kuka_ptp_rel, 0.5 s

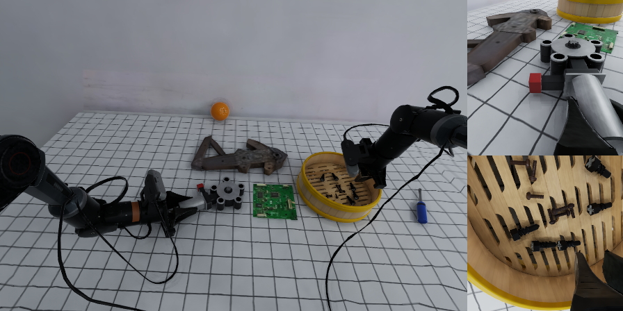R joints -8 113 -88 3 59 -94, 440 -342 69, 24 -2 -97, 97 -5 24, 20. L joints 3 120 -40 71 -66 -14, 349 129 25, 42 -84 -35, -90 -45 0, 29. Camera 23 30 512, 74 -2 -68, 1 -100 4

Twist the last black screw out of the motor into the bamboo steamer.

R: GRIP(19.4)
L: PTP_REL {A1 -0.05, A2 1.12, A3 -0.45, A4 -0.17, A5 -0.74, A6 0.09}
L: GRIP(49.7)
